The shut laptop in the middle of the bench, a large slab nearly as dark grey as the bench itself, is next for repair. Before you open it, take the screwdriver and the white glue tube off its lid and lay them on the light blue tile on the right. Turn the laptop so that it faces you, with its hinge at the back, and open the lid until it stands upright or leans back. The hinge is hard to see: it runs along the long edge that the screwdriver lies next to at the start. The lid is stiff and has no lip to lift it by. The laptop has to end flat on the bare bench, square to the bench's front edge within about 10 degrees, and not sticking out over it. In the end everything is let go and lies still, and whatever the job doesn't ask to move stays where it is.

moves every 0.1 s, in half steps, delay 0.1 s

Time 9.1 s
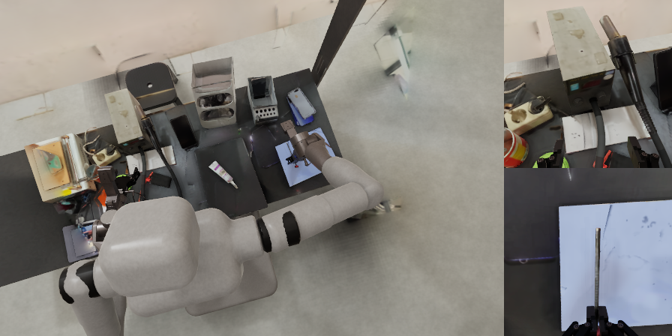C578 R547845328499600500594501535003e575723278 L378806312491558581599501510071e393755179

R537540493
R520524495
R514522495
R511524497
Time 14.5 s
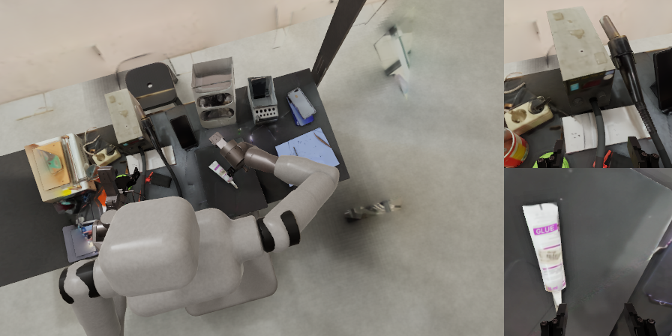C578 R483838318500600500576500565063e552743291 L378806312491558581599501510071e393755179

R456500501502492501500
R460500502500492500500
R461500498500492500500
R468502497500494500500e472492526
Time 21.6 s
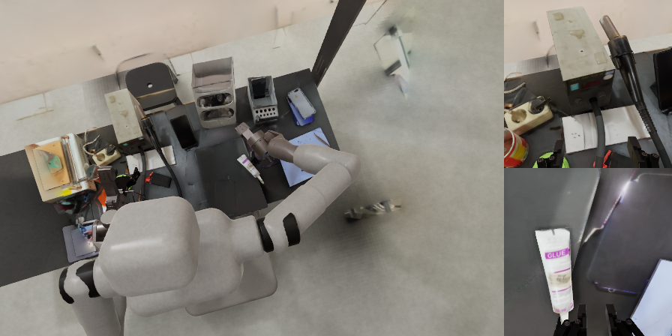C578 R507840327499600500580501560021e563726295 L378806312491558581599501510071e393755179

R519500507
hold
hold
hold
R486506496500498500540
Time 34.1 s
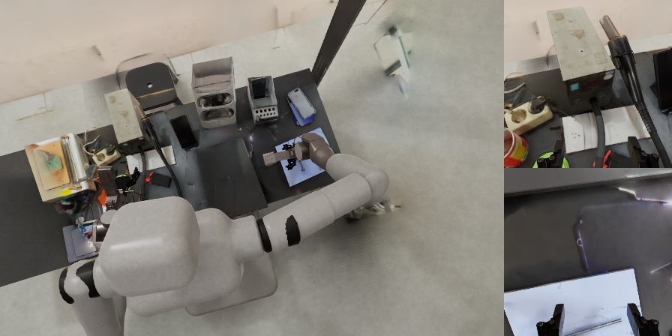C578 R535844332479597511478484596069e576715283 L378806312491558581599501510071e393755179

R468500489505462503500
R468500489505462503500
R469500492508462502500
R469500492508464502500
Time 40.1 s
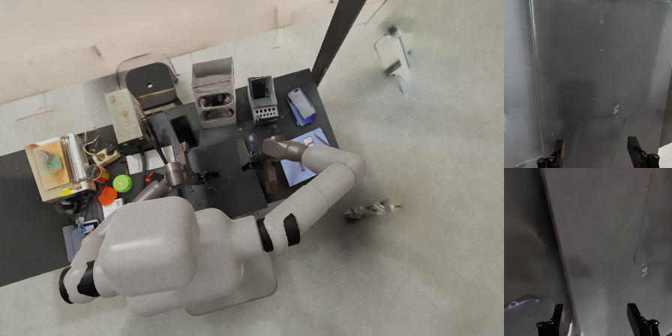C578 R499844319465593491408464483069e565723294 L455841308538591513586460531071e377762243

L464518486496498507500e469480516
L485506494e488492507
hold
hold
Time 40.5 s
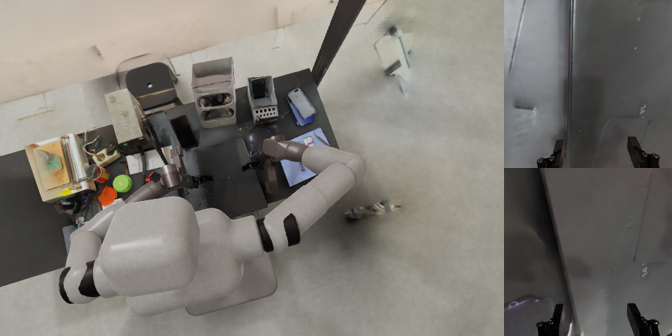C578 R499844319465593491408464483069e565724294 L449844305534593511587464534071e372759246

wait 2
R496522499 L501522502
R494544500 L501544504
R491552495 L502550499
R491546494498498499500 L507546498
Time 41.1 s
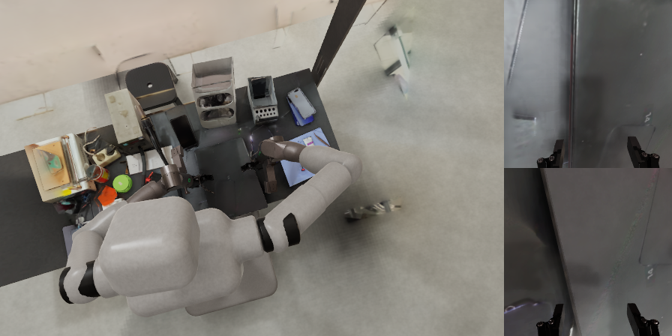C578 R498849320465593491408464483069e563726295 L448849307534593512587464534071e373759247

R489536493 L513536499
R488530492 L515530498
R482518489 L523514500
R479506486 L525504500
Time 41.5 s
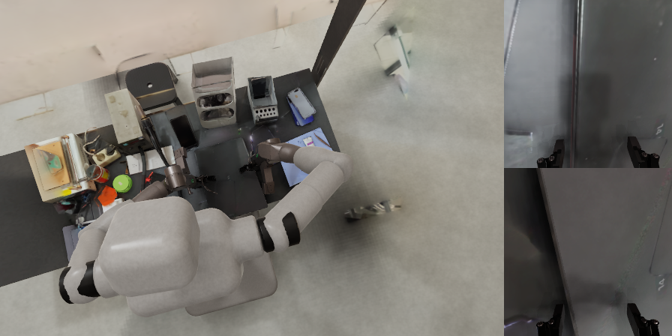C578 R495855319465593490408464482069e558731296 L451855307534593511587464534071e377760248

R482502489 L520498501
R478498488 L516498500
R475496487 L520494501
R473494484 L522492502
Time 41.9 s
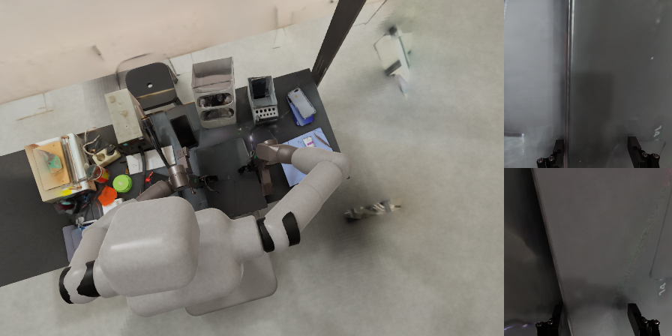C578 R494856319467594491408466482070e557732297 L452856307533594511587465534071e379761249

R469494483 L526490503
R465494482497500505500 L531488502
R462492481497500505500 L534486503
R460492481496500507500 L534486503502500494500
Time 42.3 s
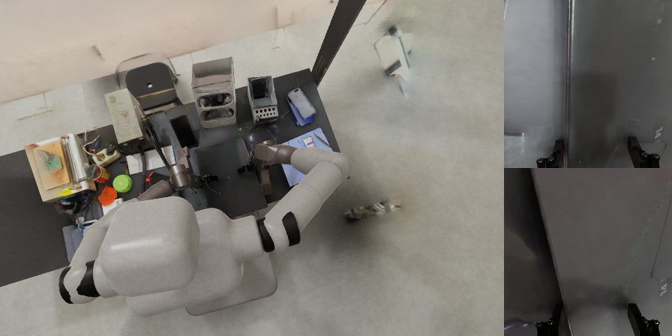C578 R494856319469595492407468482070e557732297 L452856307531595511588467534071e380761249

R462492481495500509500 L532486503502500492500
R462490481495500509500 L532486503502502492500
R462490481495500509500 L532486503502502492500
R462492481495500509500 L532486503502502492500
R462492481495500509500 L532486503502502492500
R462490481495500509500 L532486503502502492500
R462490481495500509500 L532486503502502492500
R462492481495498509500 L532486503502502492500
R452488477495498509500 L548480505502502492500
R447486475495500509500 L562474508502502492500
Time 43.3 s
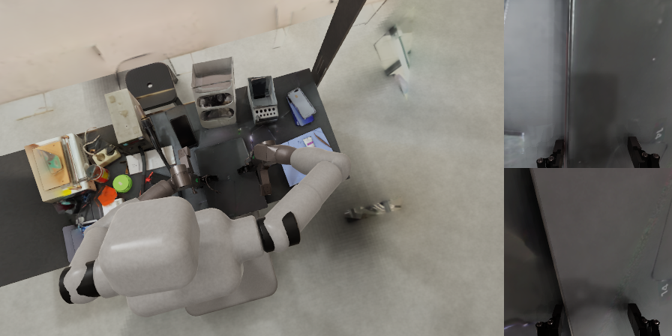C578 R494856319470595492407469482070e557732297 L452856307530595511588468535071e381761250

R443486474495500509500 L568470508503502490500
R441484474495498511500 L570468511504502486500
R439484473494498513500 L572466511504502485500
R438480475494498515500 L573460514502502484500
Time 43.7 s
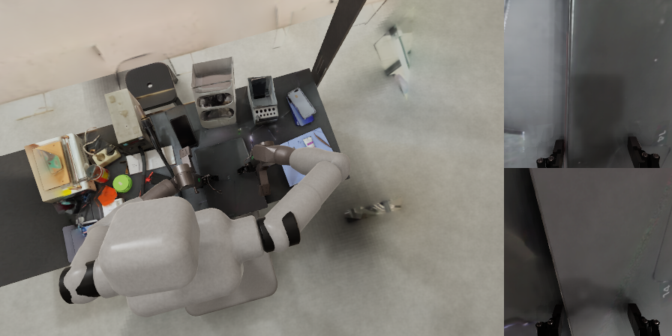C578 R494857319472596493406472482070e557732297 L452856307526596510589472535071e383761250

R436478476494498515500 L577456515503502482500
R438474477494498515500 L577452515505502483500
R436468476494498515500 L575448514505502481500
R436462476494500515500 L572442515505502481500
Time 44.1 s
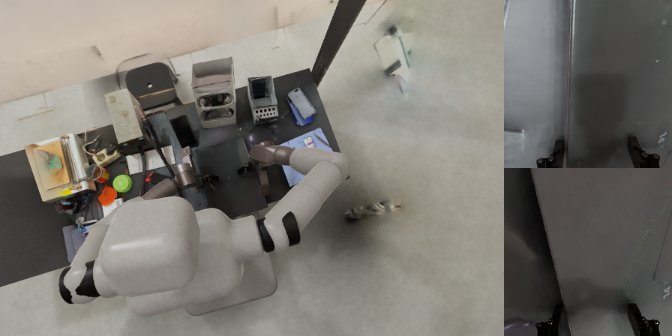C578 R495856319473596493406472482070e557732297 L453856307525596509590474536071e384761251

R434456482493500517500 L571438515505502481500
R430460483495500519500 L568444516505502481500
R431466488495500517500 L568452516505502481500
R429470487495498517500 L567458514505502481500
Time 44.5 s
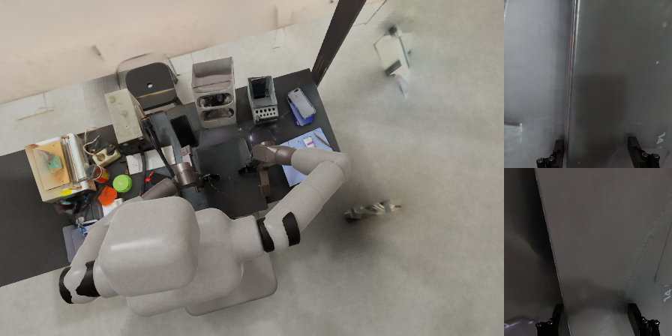C578 R496854318474596492405473482070e559730296 L453853307525596509589473536071e383761251

R429472487495498517500 L567458512505502481500
R429472487495500517500 L567458512505502483500
R429472487495500517500 L567460512505502483500
R429472487497500518500 L567460512505504483500
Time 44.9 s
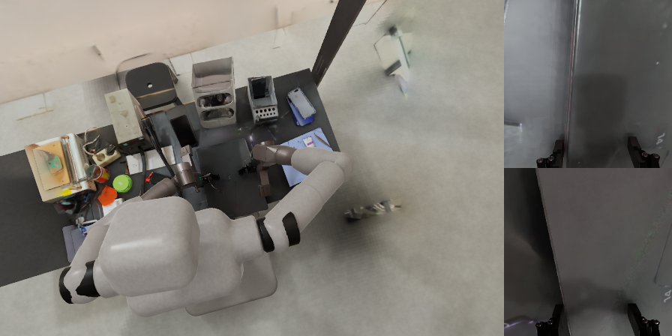C578 R496854317474596492405473482070e559730296 L453853307525596509589473536071e383761251

R428474489497498518500 L567460512505504481500
R429474487495498517500 L567460512505502481500
R429474485495498517500 L567460512505502481500
R429474487495500517500 L567460512505502483500
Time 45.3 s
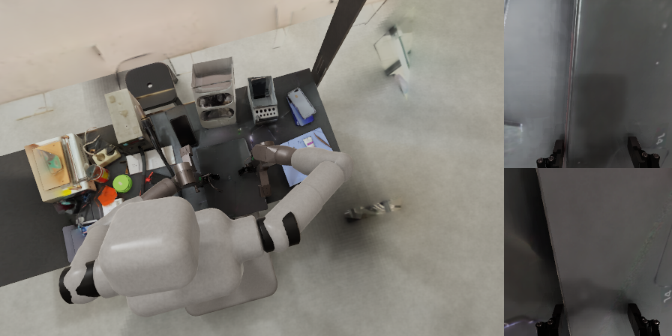C578 R496854317474596492405473482070e559730296 L453853308525596509589473536071e383761251

R430474489495500517500 L569460512505502483500
R430474489497500518500 L570460511505504481500
R430474489497500518500 L570460511505504481500
R430474489495498517500 L570460511505504481500
R431474486495498517500 L569460512505502481500
R431474488495500517500 L569460512505502481500
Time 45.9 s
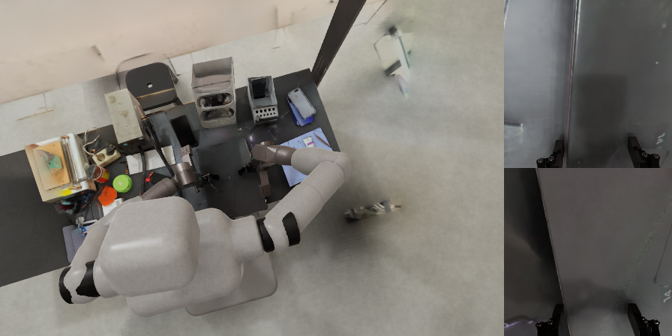C578 R496854317474596492405473482070e559730296 L453853308525596509589473536071e383761251

R428474489497500518500 L567460512505502483500
R429474487497500518500 L568460510505502483500
R429474487495498517500 L568460510505504481500
R431474486495498517500 L570460511505504481500
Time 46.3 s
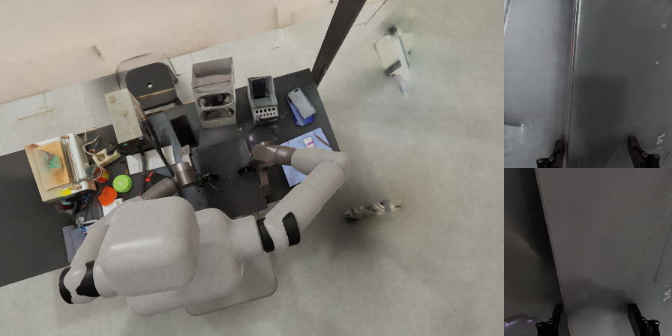C578 R495854318474596493405473482070e559730296 L453853308525596510589473536071e383761251

R431474488495498517500 L570460511505504481500
R430474489497500518500 L569460512505502481500
R430474489497500518500 L569460512505502481500
R430474489495500517500 L570460511505502481500
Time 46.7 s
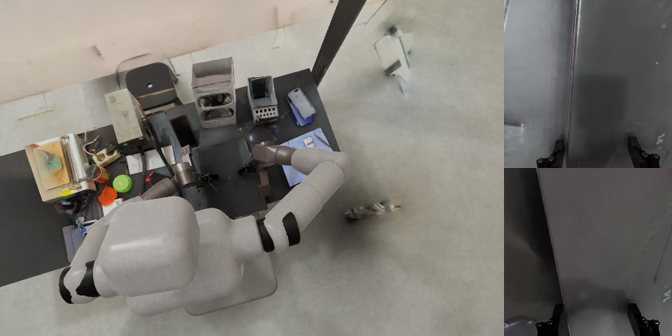C578 R495854317474596492405473482070e559730296 L453853308525596510589473536071e383761251

R431474486495498517500 L570460511505504481500
R431474488495498517500 L570460511505504481500
R431474488495500517500 L569460512505502483500
R430474489495500517500 L569460512505502483500
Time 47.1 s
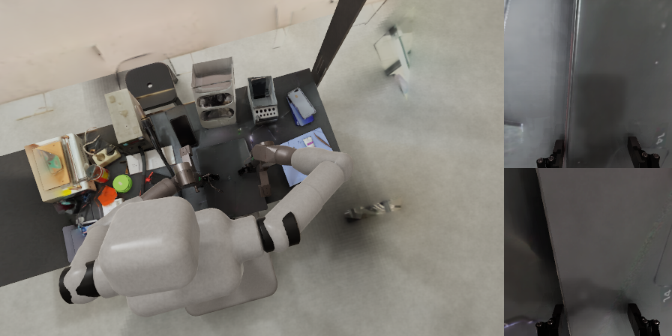C578 R495854317474596492405473482070e559730296 L453853307525596509589473536071e383761251

R430474489497500518500 L569460512505502481500
R430474489497500518500 L570460511505504481500
R431474488495500517500 L570460511505504481500
R431474486495498517500 L570460511505504481500
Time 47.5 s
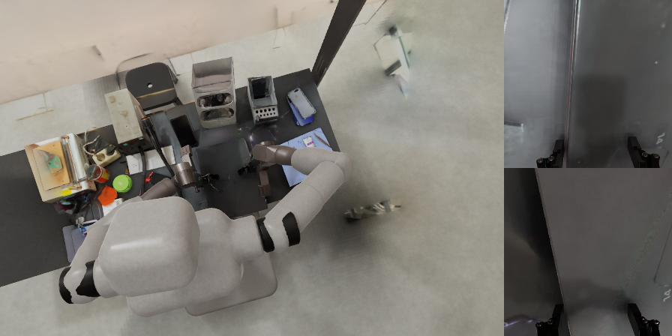C578 R495854318474596493405473482070e559730296 L453853307525596510589473536071e383761251

R431474486495498517500 L569460512505502481500
R431474488495498517500 L569460512505502481500
R431474488495498517500 L569460512505502481500
R430476489495494517500 L561464506505498481500
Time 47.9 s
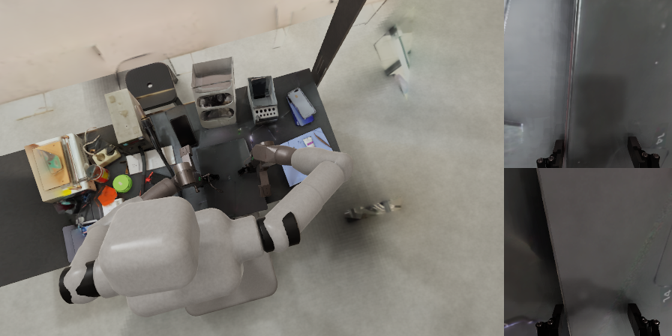C578 R495854317474596492405473482070e559730297 L453853307525596509589473536071e383761250

R430476491497490518500 L553468502505494481500
R427476493497484518500 L553468494505486483500
R428478491495478517500 L558464493505480483500
R428480491494470515500 L561462488507476483500
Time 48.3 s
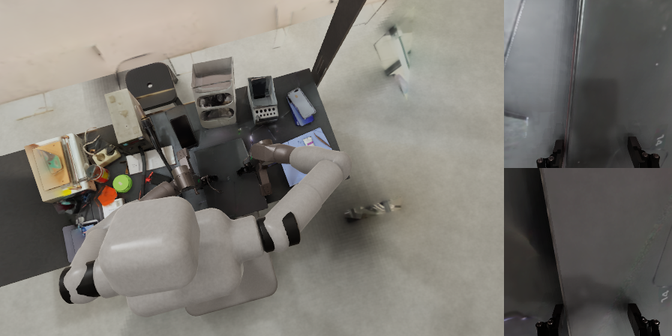C578 R494854318474596490408472474070e557731298 L452853305525596512586472544071e382762247

R426480490494466515500 L562462486506470485500
R424480490494466515500 L562462486506468485500
R425480486494466515500 L563462488507468483500
R424482482492464514500 L562462492509468484500
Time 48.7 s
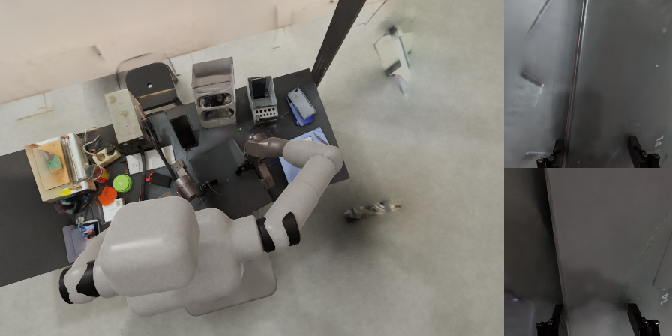C578 R492854319478596483416472454070e551731302 L453853299521596518574472562071e383765239

R423482477490464514500 L561462496510468486500
R426484474490470514500 L559460504510472486500
R433484472491474512500 L561458512510476486500
R439486467491480512500 L556458521512482487500
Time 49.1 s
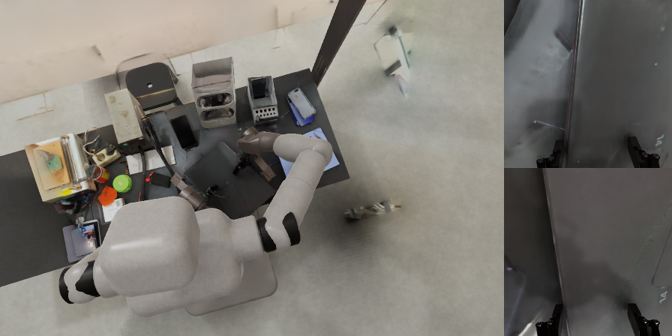C578 R488854321482596478429472436070e544731307 L456854292517596522558472576071e385767232

R442486463491486512500 L550458528512488487500
R446492461488494513500 L546464537512494487500
R448496461488498513500 L542470543513498489500
R452500462489498511500 L540474544513498489500
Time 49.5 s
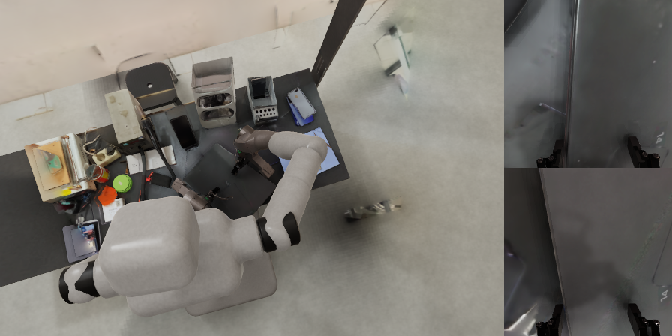C578 R486854322483596478434472430070e540731309 L458854290516596523552472580071e388768229

R455502461489498511500 L535478539513498489500
R463498467487498511500 L529480531513500489500e498498508
R470494473487500511500 L524480525511500491500e493498504
R470492473489500509500 L522478525510502492500
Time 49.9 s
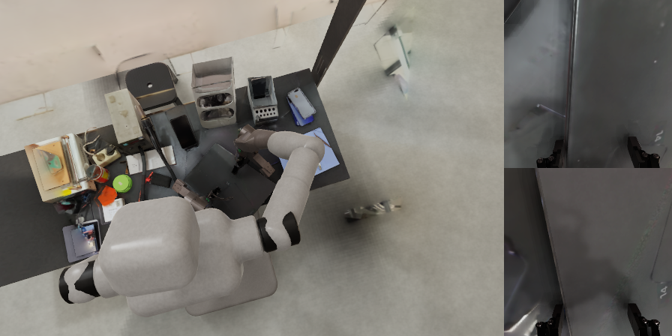C578 R486856323482595476434470430070e539732309 L458855290517596524551470581071e388768229

R473494476492500508500 L520480520510500492500
R477496479492498508500 L516484517510500492500
R478496482494498507500 L515486514508500494500
R481496485494500507500 L511488511506500493500
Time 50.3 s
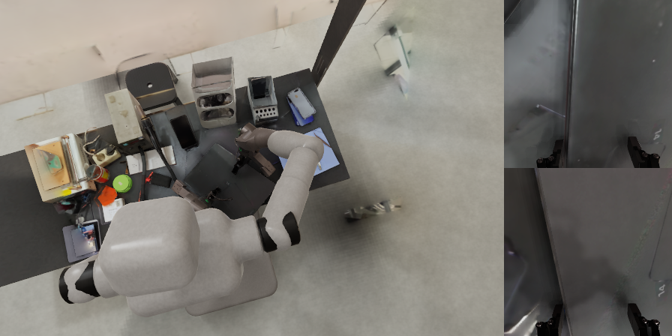C578 R486855323481595474435468431070e538732309 L458855290518595526551468580071e386768228

R483498487495500505500 L510490509505500495500
R486498490497500505500 L509492506505500495500
R488498491 L507494504
R488498491 L507494504
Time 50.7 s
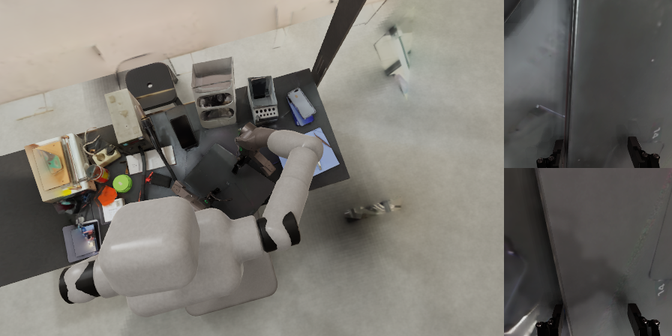C578 R486855323480594473435467431070e538732309 L458855290520594528551466579071e385768227

R489498489 L507494506
R489498489 L507494506
R487498488 L507494506
R487498488 L507494506
R489498489 L507496506
R489498489 L507496504
R486498490 L507496504
R493484496 L502482499
R499472502 L498470491
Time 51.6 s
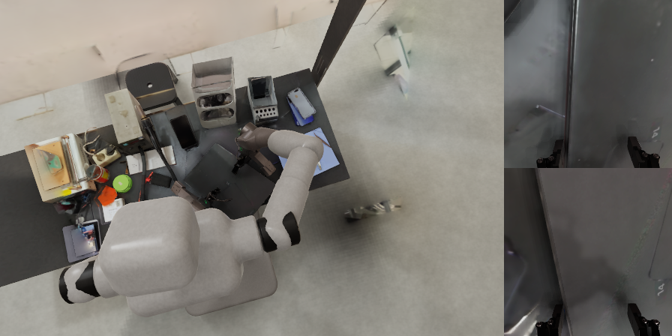C578 R486855323479594473436466431070e538731309 L458855290520594529551465579071e385767227

R501448502 L494448490500502500500
R505432503498504501500 L492438490500504500500
R507448496499518502500 L495454511502516499500
R509472484501530502500 L493478525504528501500
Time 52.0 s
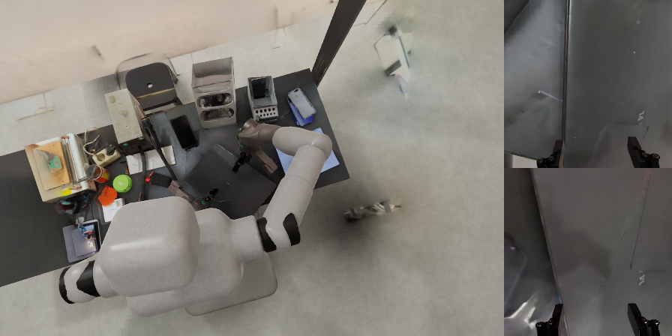C578 R487846323478593472434465434070e544726309 L458845289522593528553464577071e381766226

R514492464499534502500 L486494536505534503500
R515498459498536501500 L486498536504536501500
R516500457498538499500 L484504537503536503500
R515502459500538500500 L481504540505534503500
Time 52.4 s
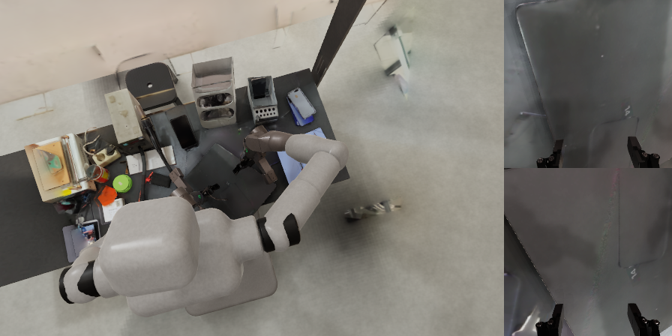C578 R489843318472594479420465451070e555725303 L457843295529592525570462561071e376764233

R514502456498536501500 L483502539505536503500
R516500457498536501500 L483504539503536503500
R517500459498536499500 L483504539503536503500
R518500457498538499500 L483504539505534503500
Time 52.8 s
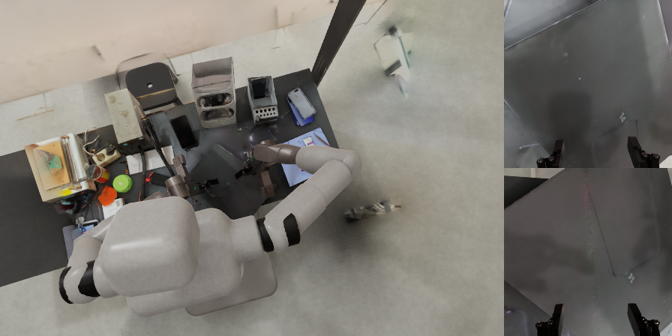C578 R492843312467594488410465474070e564724295 L455843302534592519583461539071e373761242

R516500457498538501500 L485502539505534503500
R516502455498536501500 L485502539503536503500
R518502457498536499500 L485502541503536503500
R518500457498538499500 L485502541505536503500
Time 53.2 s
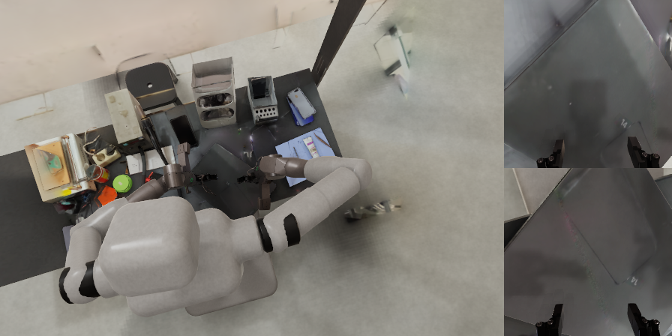C578 R495844305464593497407464499070e570722289 L453843309538592512591460515071e372756251

R518500455498538499500 L485502541505536503500
R518502455498536499500 L485502539503536503500
R516502455496536499500 L483502541505536503500
R517502453496536499500 L483502541505536503500
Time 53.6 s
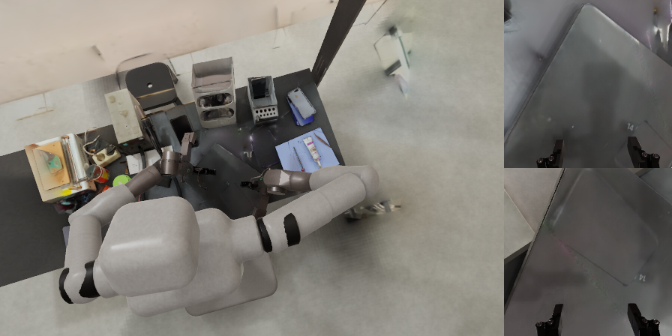C578 R498844298465593507410464524070e574721283 L451843316540591505591461489071e373751261

R517502453498536501500e515502469 L483502539503534503500
R517502451498536501500e513504468 L485502541503534503500
R513502466496522499500 L486504527503520503500
R508502469496518499500 L487504525503518505500
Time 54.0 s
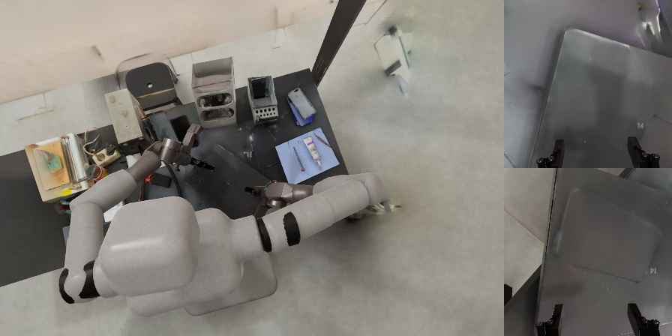C578 R501844291467593515418464545070e576721279 L449843323540591498586461467071e377745270

R510500480500524500500 L490504520503522503500e520464541
R510500470498524501500 L489500526503522503500e521460543
R508500477498514499500 L485502519503514505500
R507500483498510499500 L487504517503510505500
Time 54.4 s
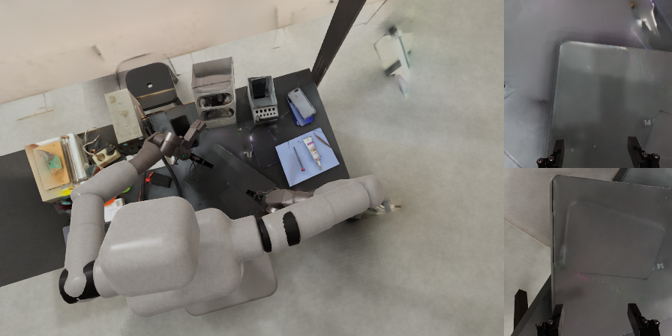C578 R502844287469593520426464556070e577722277 L449843327539592494581462455071e380739277

R506500485498512499500 L492504512501510502500
R507502483498512499500 L492502514502512501500
R504500485500512500500 L491502516502512501500
R502500486500512500500 L491502516503510503500
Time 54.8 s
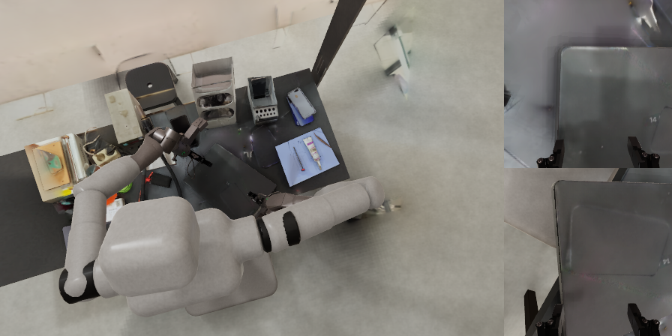C578 R504844285471593522430464562070e577722276 L448843329539592491577462448071e383737280

R502500484498512501500 L491502516503510503500
R501500488498508501500 L495502509501508502500
R502500494 L494502507
L497500503
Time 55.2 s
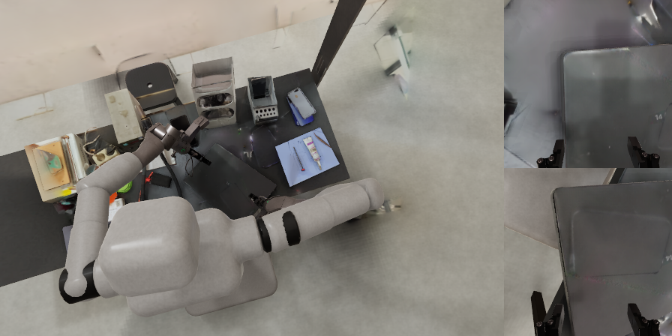C578 R504844283472593523434464566070e577723275 L447843331537592490574464443071e386735282

L495502503
L496502501
hold
hold
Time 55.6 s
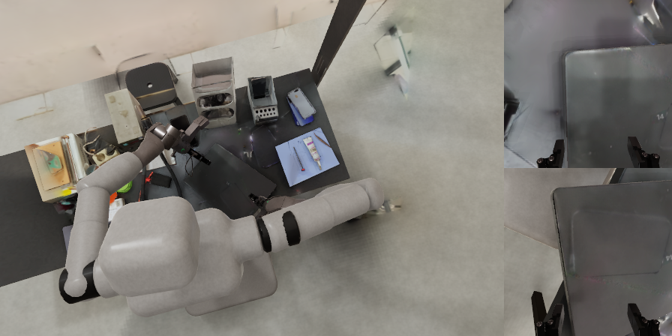C578 R504844283472593523434464566070e577724275 L447843331537592490574464443071e387735282

hold
R502522501 L499522502
R502544501 L497544505
R500550500 L496552499
R495544503 L497548495
R492534506 L504536493
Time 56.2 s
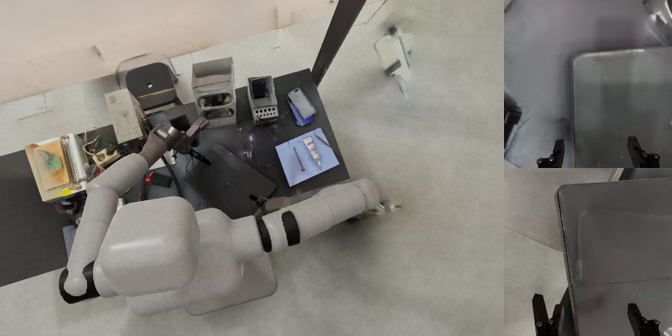C578 R504851283472593523435464567070e574728275 L446850332537592490574464443071e393738281

R490528508 L507530489
R484514512 L517518484
R479504515 L522510479
R483500516 L524504482
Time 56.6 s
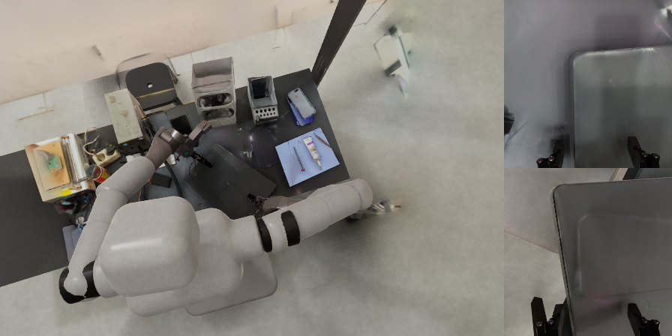C578 R502856284473593523434465567070e572732276 L448855330536593490574465442071e398741280

R486498515 L519502484
R483494518 L524500482
R482492520 L526500480
R480492521 L529500477495500495500
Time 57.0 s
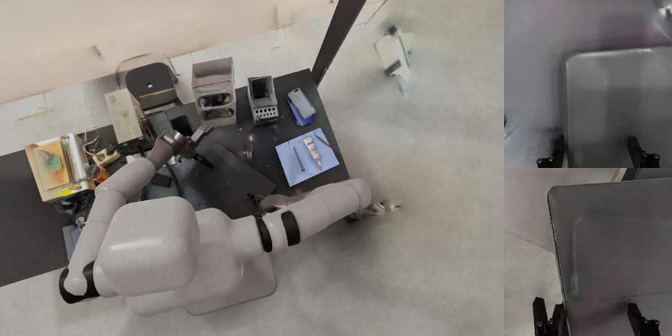C578 R501856285474594521434467567070e571733276 L449856330534594492575468442071e397741280

R477490525 L532498475495500495500
R474490526505500503500 L536498473496500493500
R472488528505500503500 L539498471496500493500e499514487
R472488528507498506500 L541498470494500492500
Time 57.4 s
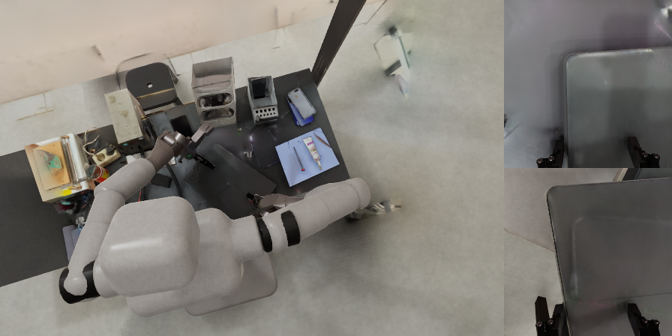C578 R501856285476595520434468568070e571733277 L449856330533594493576469442071e397741279

R472488528507498506500 L541498470492500492500
R472488528507498506500 L539498469492502490500
R472488528507498506500 L539498469492502490500
R472486528508500508500 L539498469492502490500
